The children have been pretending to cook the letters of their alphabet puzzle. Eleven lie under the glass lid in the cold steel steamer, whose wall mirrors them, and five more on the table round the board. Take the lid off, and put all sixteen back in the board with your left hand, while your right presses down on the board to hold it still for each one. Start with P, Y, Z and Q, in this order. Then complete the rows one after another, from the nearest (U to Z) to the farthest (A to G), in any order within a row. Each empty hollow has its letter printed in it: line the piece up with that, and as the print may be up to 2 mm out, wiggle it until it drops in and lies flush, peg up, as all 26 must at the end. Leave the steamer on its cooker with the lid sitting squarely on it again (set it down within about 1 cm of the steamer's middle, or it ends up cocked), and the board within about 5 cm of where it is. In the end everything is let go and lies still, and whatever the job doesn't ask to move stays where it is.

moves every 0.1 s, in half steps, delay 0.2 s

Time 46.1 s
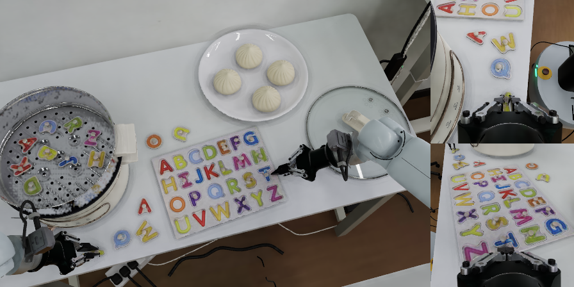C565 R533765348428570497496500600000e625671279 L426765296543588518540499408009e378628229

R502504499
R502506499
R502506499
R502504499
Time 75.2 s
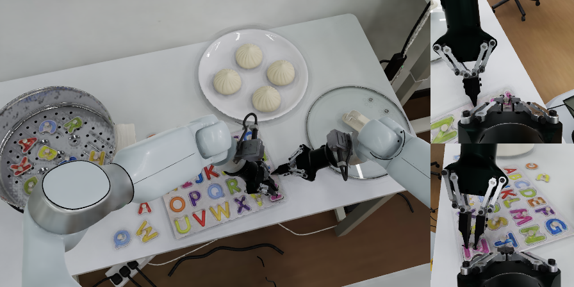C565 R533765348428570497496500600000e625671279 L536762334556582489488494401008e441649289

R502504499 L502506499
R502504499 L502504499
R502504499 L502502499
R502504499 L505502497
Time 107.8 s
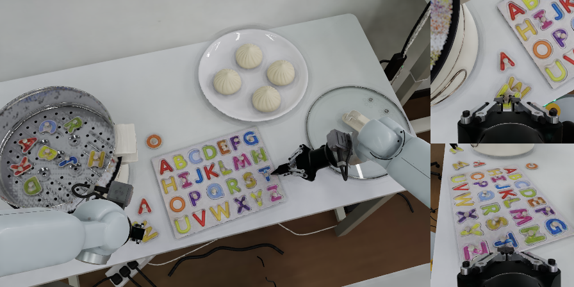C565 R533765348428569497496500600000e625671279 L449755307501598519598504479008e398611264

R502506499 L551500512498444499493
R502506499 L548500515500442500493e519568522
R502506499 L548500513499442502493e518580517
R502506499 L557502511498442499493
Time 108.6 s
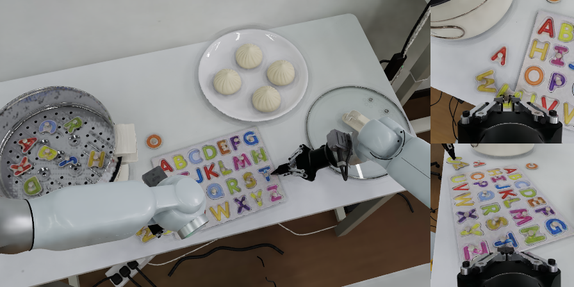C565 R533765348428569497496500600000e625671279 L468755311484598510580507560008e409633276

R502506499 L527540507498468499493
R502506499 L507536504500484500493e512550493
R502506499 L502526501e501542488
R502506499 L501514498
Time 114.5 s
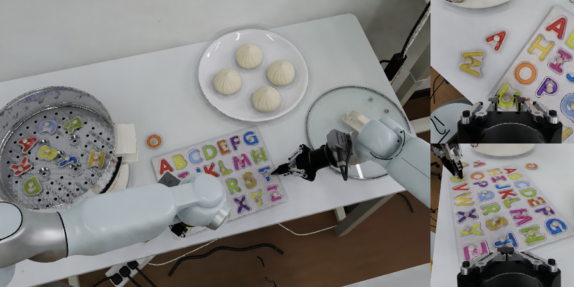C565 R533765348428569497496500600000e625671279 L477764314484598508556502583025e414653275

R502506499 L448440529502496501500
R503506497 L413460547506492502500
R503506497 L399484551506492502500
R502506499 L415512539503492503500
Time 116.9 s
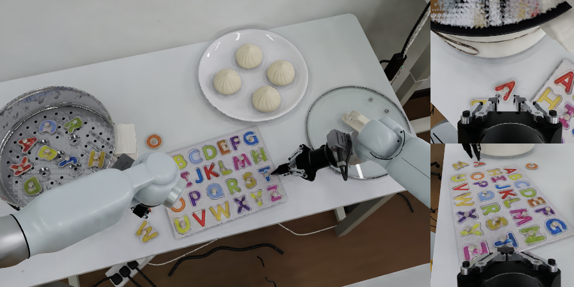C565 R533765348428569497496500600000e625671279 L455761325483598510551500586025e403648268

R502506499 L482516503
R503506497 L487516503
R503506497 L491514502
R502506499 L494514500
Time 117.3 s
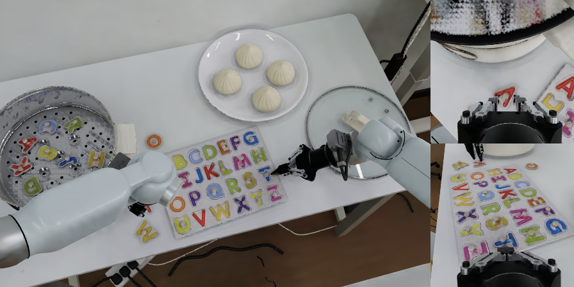C565 R533765348428569497496500600000e625671279 L453763326483598510551500586025e403649268

R502506499 L498510499
R503506497 L500508500
R503506497 L500504500500500500476
R502506499 L501504498500500500476
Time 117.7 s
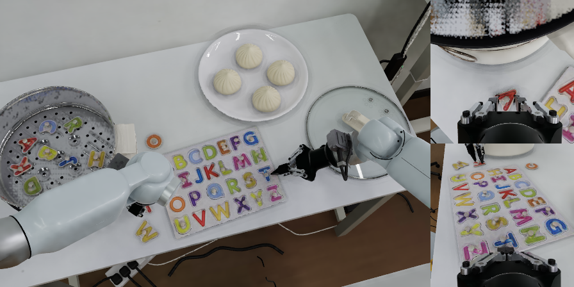C565 R533765348428569497496500600000e625671279 L451765326483598510551500586025e403650267

R502506499 L499502498500500500485
R503506497 L499502498500500500493
R503506497 L499502498500500500493
R502506499 L499502498500500500493
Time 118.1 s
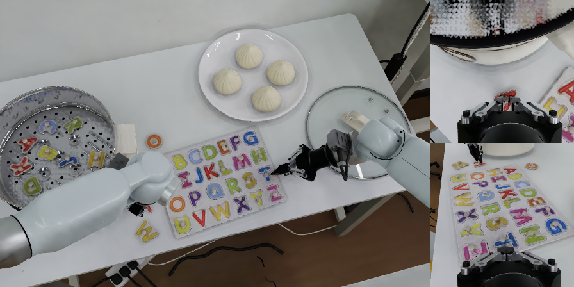C565 R533765348428569497496500600000e625671279 L452765327483598510551500586008e404650267

R502506499 L501488498
R503506497 L501474498
R503506497 L502458501500520500493
R502506499 L503450505502540501493
R502506499 L512456503502552501493
R503506497 L523464500502558499493
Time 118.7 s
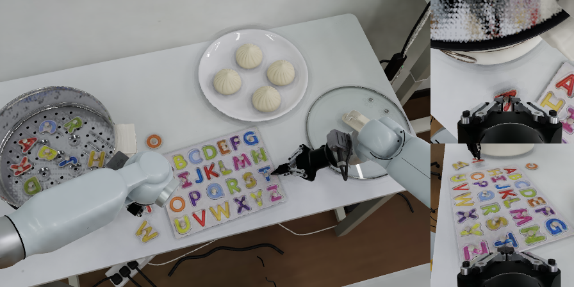C565 R533765348428569497496500600000e625671279 L452761326484598511559501580008e402647267

R503506497 L527476499502560499493
R502506499 L526486497502558499493
R502506499 L528492495502558499493
R503506497 L526494497501560498493e503452511
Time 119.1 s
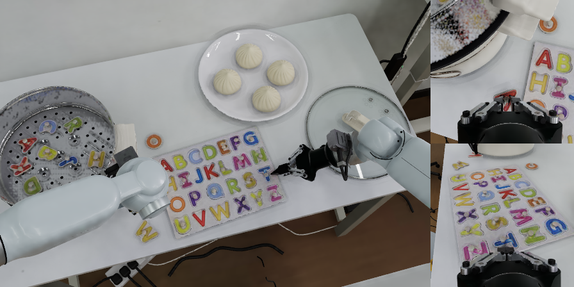C565 R533765348428569497496500600000e625671279 L457756325491598518587499549008e399640266

R503506497 L524494496500560500493e508444517
R502506499 L518492501501560502493
R502506499 L523494498502560501493
R503506497 L523494500501558498493
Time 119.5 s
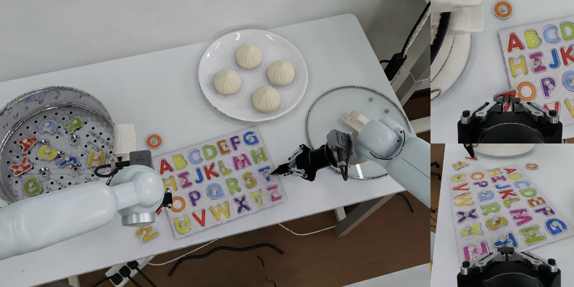C565 R533765348428569497496500600000e625671279 L462755324500598520599497513008e399633267

R503506497 L523494498501558498493e521448522
R502506499 L520494503502558501493e533440532
R502506499 L514494502501560502493
R503506497 L514496502499558502493
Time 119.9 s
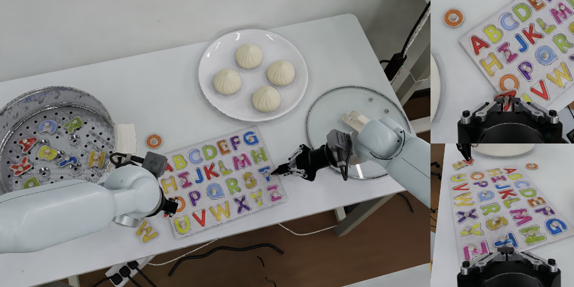C565 R533765348428569497496500600000e625671279 L469755322512598517593495464008e401626270

R503506497 L518496503500558500493e548448536
R502506499 L519494505500558500493e563440542
R502506499 L512494508501560502493
R503506497 L515496506501558502493
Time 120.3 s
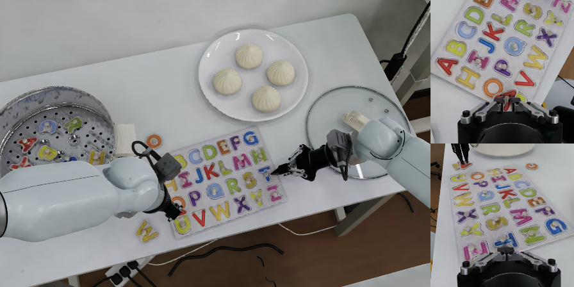C565 R533765348428569497496500600000e625671279 L475755320520598509569493428008e409618276

R503506497 L519496505502558501493
R502506499 L523494506500558500493
R502506499 L523494506500558500493
R503506497 L527496507502560501493
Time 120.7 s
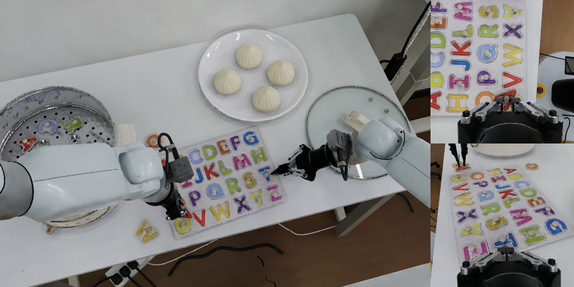C565 R533765348428569497496500600000e625671279 L478755319522598501536493407008e418612281

R503506497 L528504505501558502493e530518519
R502506499 L530508504501558502493e522534517
R502506499 L531520502499548498493
R503506497 L524528504499540498493
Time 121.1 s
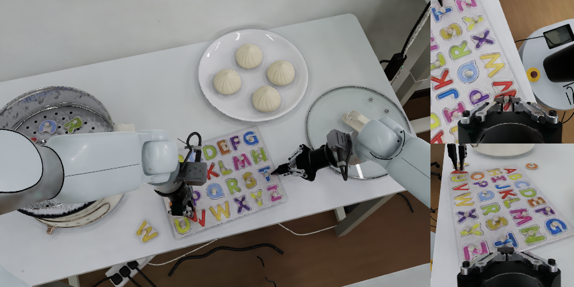C565 R533765348428569497496500600000e625671279 L483756318518598490487492401008e428613287

R503506497 L509530507502520501493e499546504
R502506499 L502528507e476550496
R502506499 L506514502
R503506497 L505502504
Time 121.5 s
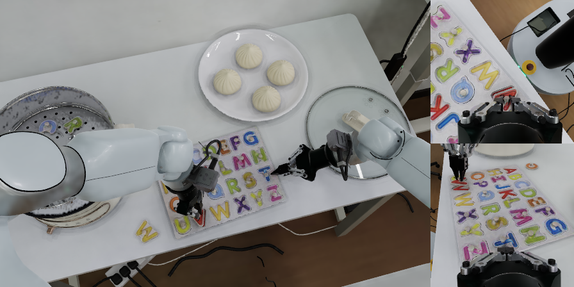C565 R533765348428569497496500600000e625671279 L486762318515598485465491407008e431620289

R503506497 L502496507
R502506499 L500496506
R502506499 L500496506
R503506497 L500496506
R503506497 L501498504
R502506499 L501498504
R502506499 L501498504
R503506497
R503506497
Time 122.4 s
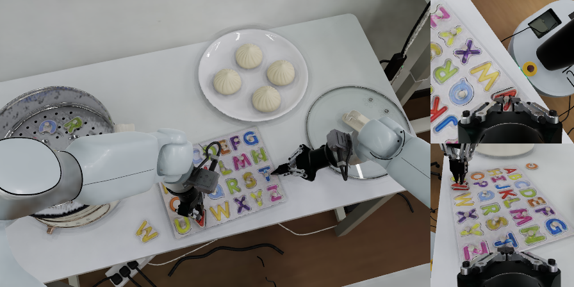C565 R533765348428569497496500600000e625671279 L487763318516598485465492407008e429623288

R502506499
R502506499
R503506497
R503506497 L502500501501498504493
R502506499
R502506499 L507502498499500504493e485524494
R503506497 L502504499e477532492
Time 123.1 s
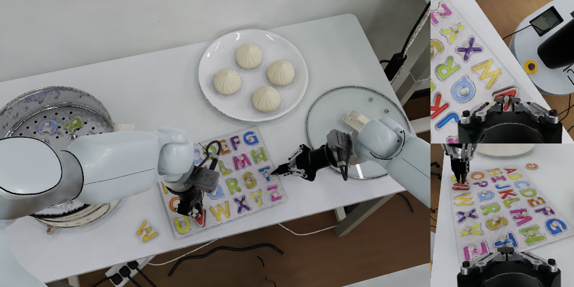C565 R533765348428569497496500600000e625671279 L486763319515598486467492406008e430623288

R503506497 L505506495
R502506499 L501506496
R502506499 L499506498
R503506497 L499506496e485520494
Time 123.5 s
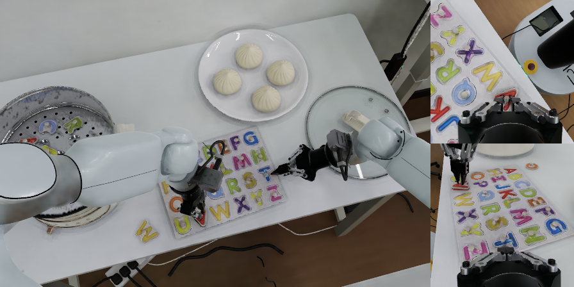C565 R533765348428569497496500600000e625671279 L488763319514598486466491406008e427627288

R503506497 L499506496e484522491
R502506499 L502506494
R502506499 L501504496
R503506497 L499504498
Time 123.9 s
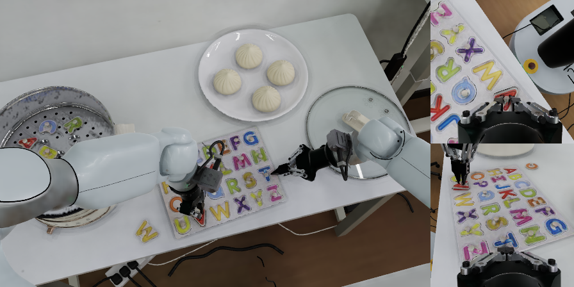C565 R533765348428569497496500600000e625671279 L487763319513598486466491406008e425629287

R503506497 L499506498
R502506499 L501506498e491516495
R502506499 L503506497e489518495
R503506497 L501506498502498499493
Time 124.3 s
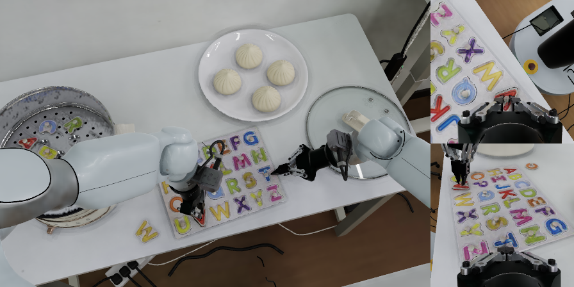C565 R533765348428569497496500600000e625671279 L488763319513598486466491406008e425630287

R503506497 L498506499
R502506499 L499506496504498499493
R502506499 L502506494506500500493
R503506497 L499508496506500500493
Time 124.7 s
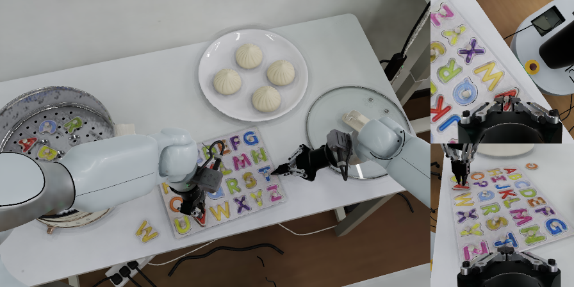C565 R533765348428569497496500600000e625671279 L488763319514598487467493406008e423631285

R503506497 L497508495506500500493
R502506499 L497506495
R502506499 L497506495
R503506497 L497506495
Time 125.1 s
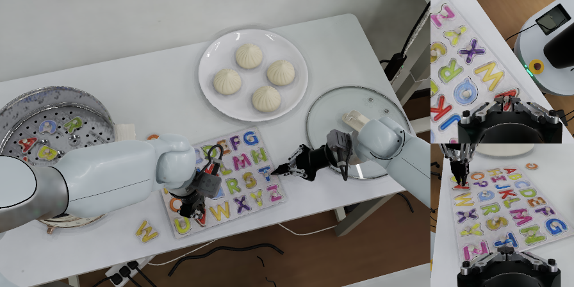C565 R533765348428569497496500600000e625671279 L488764319515598492467497406008e421631284

R503506497 L497506495
R502506499 L497506495
R502506499 L497506495
R503506497 L497506495
R503506497 L497506495
R502506499 L497506495
R502506499 L497506495
R503506497 L497506495
R503506497 L497506495
R502506499 L497506495
R502506499 L499502498
R503506497 L500498500
R503506497
R502506499
R502506499 L498498499498500501493
R503506497 L497496497495500503493
R503506497 L498496499495498505493
R502506499 L499498498493498504493
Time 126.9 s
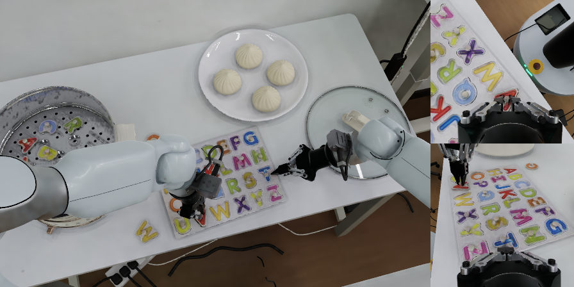C565 R533765348428569497496500600000e625671279 L488763319515598491467496406008e421631285

R502506499 L499500498493500504493
R503506497 L496500499495500505493
R503506497 L501502498e500512500
R503506497 Le495514496
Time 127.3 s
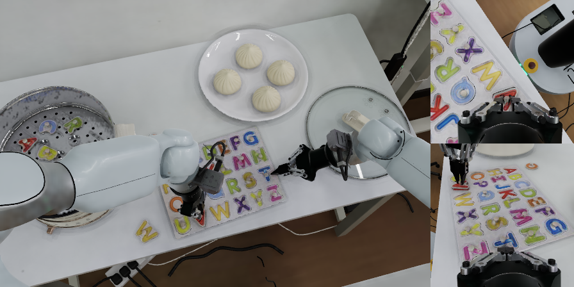C565 R533765348428569497496500600000e625671279 L487763318512598486467491406008e424631286

R502506499 L502504499
R502506499 L499506498
R503506497 L499504498
R503506497 L499504498
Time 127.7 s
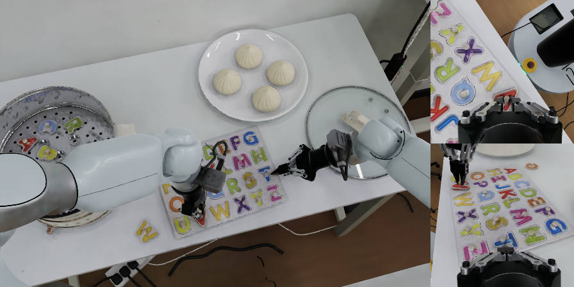C565 R533765348428569497496500600000e625671279 L488763318511598486467490406008e424632286

R502506499 L499504498
R502506499 L499504498
R503506497 L501504498
R503506497 L502504501
R503506497 L499502502
R502506499 L499502502
R502506499 L502502501502500499493
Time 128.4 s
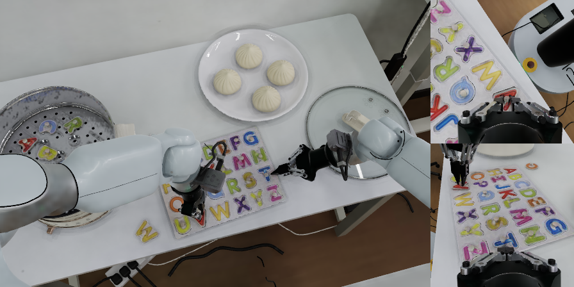C565 R533765348428569497496500600000e625671279 L487764319511598486468490406008e424633286

R503506497 L504502499
R503506497 L501502498505500497493
R503506497 L498502499505500497493
R503506497 L499504498505500497493
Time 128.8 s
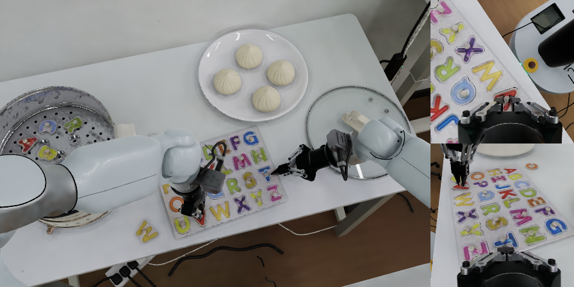C565 R533765348428569497496500600000e625671279 L488764319512598487467492406008e423633285

R503506497 L501504498507500498493
R503506497
R503506497
R503506497
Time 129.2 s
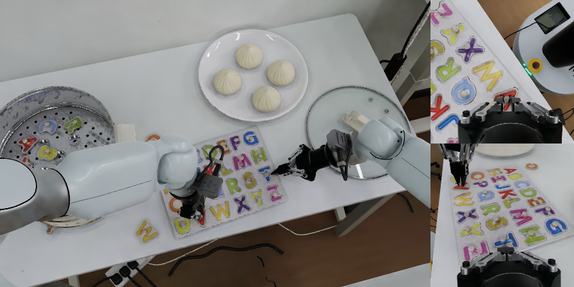C565 R533765348428569497496500600000e625671279 L488764319514599491467496406008e421633284

R503506497
R503506497
R503506497
R503506497
R503506497
R503506497
R503506497
R503506497
R503506497
R503506497
R503506497 L501500498500500500518
R503506497 L501500498500500500518
R503506497 L500500500498500499515
R503506497 L499498502
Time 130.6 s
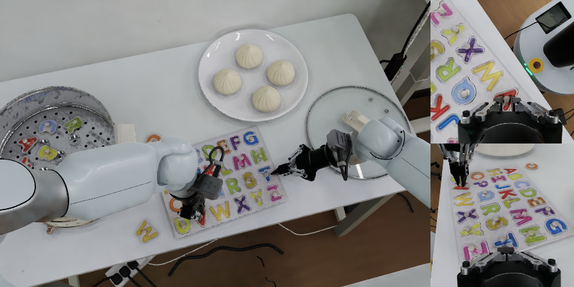C565 R533765348428569497496500600000e625671279 L488764318514599492467496406016e421633284

R503506497
R503506497
R503506497
R503506497 L500484500
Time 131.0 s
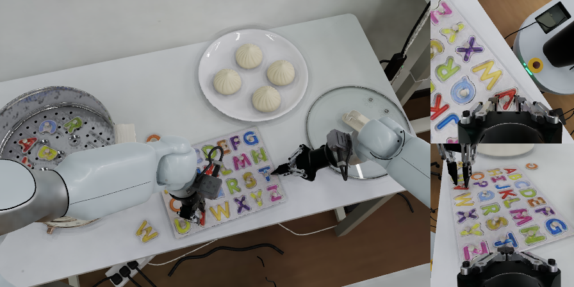C565 R533765348428569497496500600000e625671279 L487765319514599491468496406025e421633284

R503506497 L500468500
R503506497 L470450496502490499500
R503506497 L437442489502480499500
R503506497 L396464478503468497500
R503506497 L379486471505460495500
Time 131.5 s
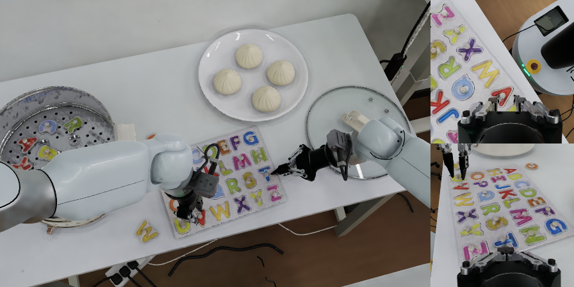C565 R533765348428569497496500600000e625671279 L484758317515599491472496404025e415629280

R503506497 L367500462504458495500
R503506497 L376498460504462495500e417478403
R503506497 L408512473503474497500e451486435
R503506497 L436528483501486498500
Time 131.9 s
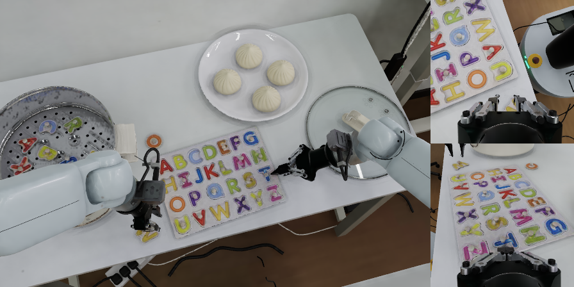C565 R533765348428569497496500600000e625671279 L460755311519598499499500400025e396625264

R503506497 L471530492500494500500
R503506497 L483528495
R503506497 L498514499
R503506497 L498506501
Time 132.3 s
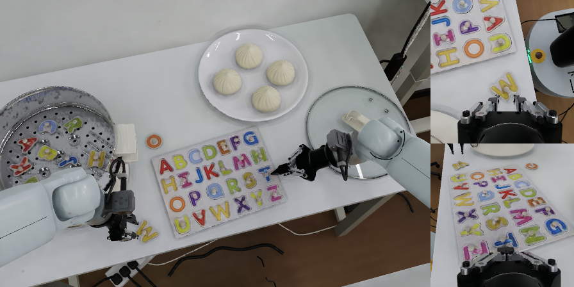C565 R533765348428569497496500600000e625671279 L449759308520598502509500400025e390625256

R503506497
R503506497
R503506497
R503506497
R503506497
R503506497
R503506497
R503506497
R503506497
R503506497
R503506497
R503506497 L506502500
R503506497 L513506499
R503506497 L518510497
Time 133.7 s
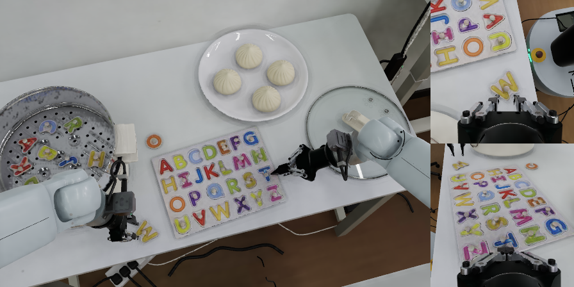C565 R533765348428569497496500600000e625671279 L449761308520598502509500400025e390626257

R503506497 L521510498
R503506497 L519510499
R503506497 L514512502e515496521
R503506497 L506512502e514492518
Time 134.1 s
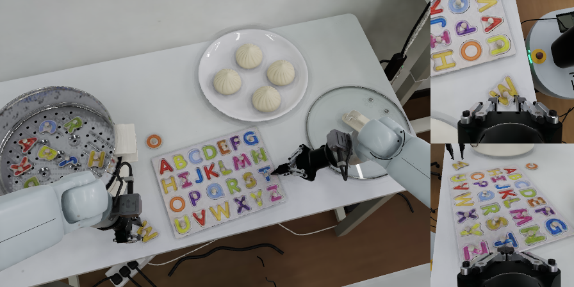C565 R533765348428569497496500600000e625671279 L452763308520598502508501400025e392627258

R503506497 L498508501
R503506497 L496504505
R503506497 L500502506
R503506497 L501502502500498500475
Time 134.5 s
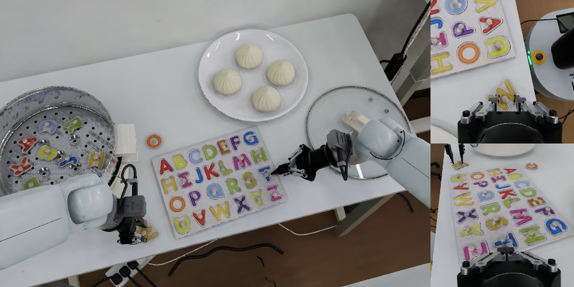C565 R533765348428569497496500600000e625671279 L453765308520598502508500400025e393627261

R503506497 L502500501501498498475e505492505
R503506497 L500500500501500498485e505492505
R503506497 L498500499500500500493
R503506497 L498498499499500502493
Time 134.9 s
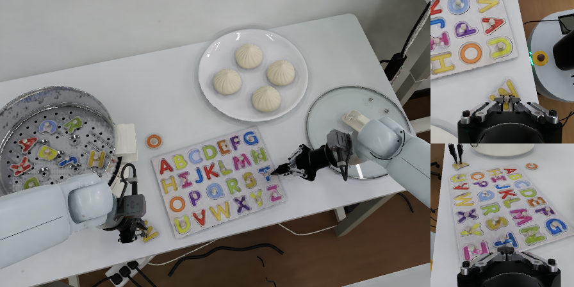C565 R533765348428569497496500600000e625671279 L454766309521598503509501400009e394627262

R503506497 L501498498500500500493
R503506497 L502484499
R503506497 L500472500
R503506497 L518448509499484502493
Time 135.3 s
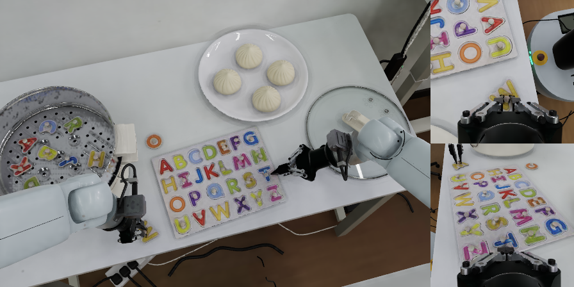C565 R533765348428569497496500600000e625671279 L453765308520598502509501400009e394626262

R503506497 L539432515499466504493
R503506497 L570450523502460501493
R503506497 L579480524502458501493e526510534
R503506497 L577500513498460501493e542506551
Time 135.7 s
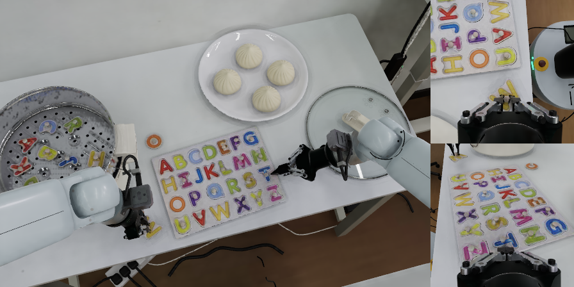C565 R533765348428569497496500600000e625671279 L458756311518598505525500403009e394623262

R503506497 L565500512497462503493
R503506497 L562500517499458504493
R503506497 L566500516499456504493e561498556
R503506497 L576500519497452503493e568510556
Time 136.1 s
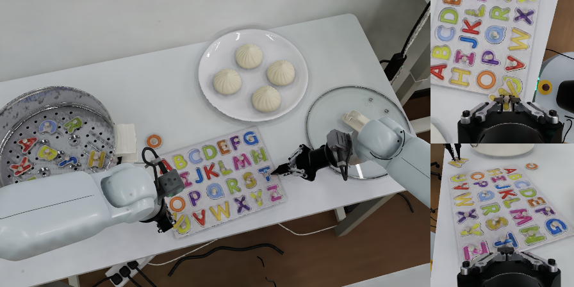C565 R533765348428569497496500600000e625671279 L473755314514599509555500416009e401625270

R503506497 L580500526496446505493
R503506497 L593502530497446503493
R503506497 L602506528498448501493e600518559
R503506497 L571526521498464501493e585512544
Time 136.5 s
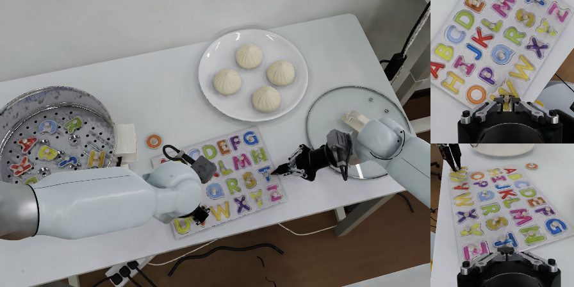C565 R533765348428569497496500600000e625671279 L488755318507599511582500443009e414628280

R503506497 L535542518501480502493
R503506497 L502540509499488502493
R503506497 L501528496
R503506497 L498512499
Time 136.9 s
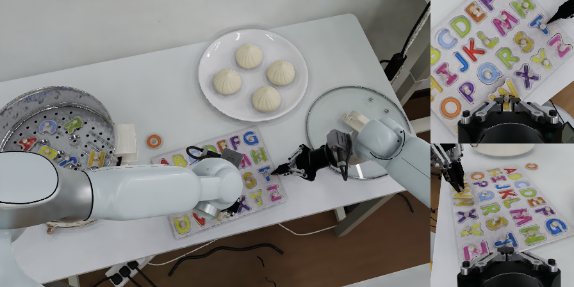C565 R533765348428569497496500600000e625671279 L501760322505599511593500463009e428633288

R503506497 L499506498e509494505
R503506497 Le509490505
R503506497 L495498503
R503506497 L497498503
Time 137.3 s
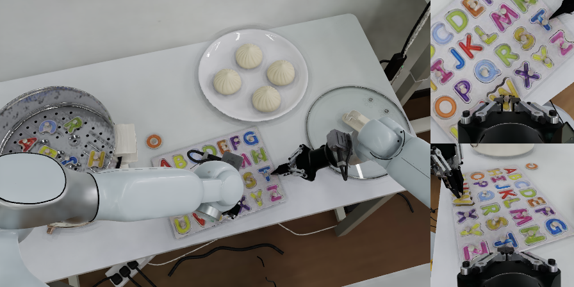C565 R533765348428569497496500600000e625671279 L501763321505599510593499464009e429634288

R503506497
R503506497
R503506497
R503506497
R503506497
R503506497
R503506497
R503506497
R503506497 L500502500
R503506497 L498506499501502502493
R503506497 L498506499
R503506497 L501506498
R503506497 L501506498
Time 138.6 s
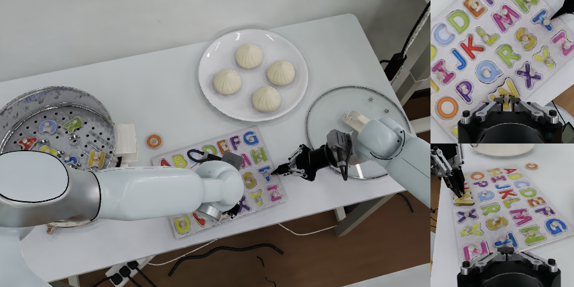C565 R533765348428569497496500600000e625671279 L501763322504599511593500463009e430633288

R503506497 L501506498
R503506497 L499506498
R503506497 L499506498
R503506497 L501506496
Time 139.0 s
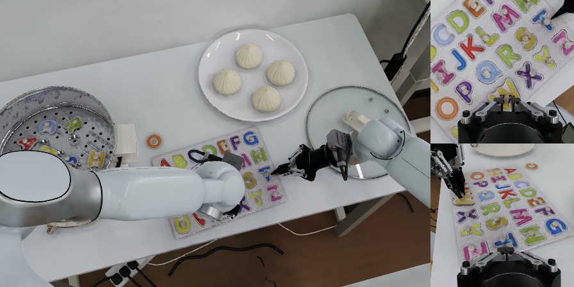C565 R533765348428569497496500600000e625671279 L501763322503599511593501463009e430634289

R503506497 L501504498
R503506497 L501504498
R503506497 L500504500
R503506497 L502504499e507496504
R503506497 L504504499e509496505
R503506497 L502500501502500499493
